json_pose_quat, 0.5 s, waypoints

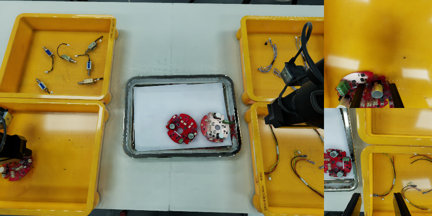R 238 -271 138, -1 0 -100, 4 -100 0, 47. L 145 426 28, -9 -8 -99, 24 -97 6, 33. Camera 125 11 589, 29 1 -96, 2 -100 -1
{"right": {"position": [0.238, -0.271, 0.138], "rotation": [0.001, -1.000, -0.019, 0.003], "gripper": 0.047}, "left": {"position": [0.145, 0.426, 0.028], "rotation": [0.036, 0.991, 0.118, -0.051], "gripper": 0.033}}

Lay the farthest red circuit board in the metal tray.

{"right": {"position": [0.238, -0.272, 0.138], "rotation": [0.000, -1.000, -0.021, 0.005], "gripper": 0.048}, "left": {"position": [0.145, 0.426, 0.026], "rotation": [0.039, 0.991, 0.114, -0.050], "gripper": 0.000}}
